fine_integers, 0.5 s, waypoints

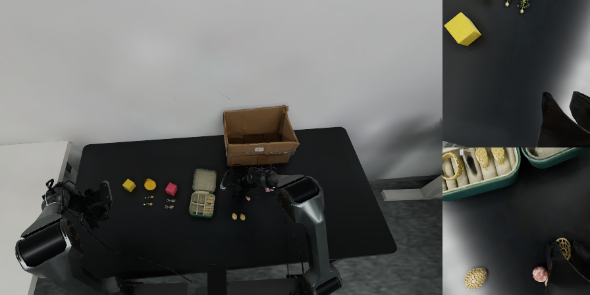R 375 -96 14, 15 29 -94, 91 -42 2, 18. L 270 389 117, 7 -20 -98, -94 -34 1, 22. Camera -80 -5 1050, 55 -4 -83, -5 -100 1
37512,-9641,1413,-24763,-15962,-4338,1814,26951,38901,11704,24574,-17236,2584,2221

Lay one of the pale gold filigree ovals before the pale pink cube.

38094,-9623,2805,-24904,-15912,-4572,1438,26969,38903,11699,24579,-17233,2587,2146
